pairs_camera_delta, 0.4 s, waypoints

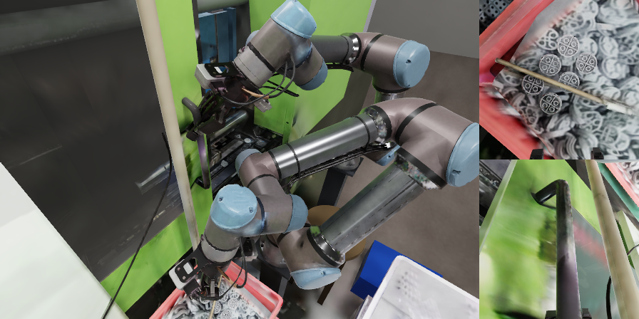R -106 -63 559, -69 62 36, 18 64 -75, 21. L -93 311 614, -29 76 58, 18 64 -75, 39. Camera 780, 0 -76 -64

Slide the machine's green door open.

R: position x=-8 y=+6 z=-9 rotation rx=+0.0 ry=-0.9 rz=-0.7 grip=+1 | L: rotation rx=+0.0 ry=+0.0 rz=+0.0 grip=-1
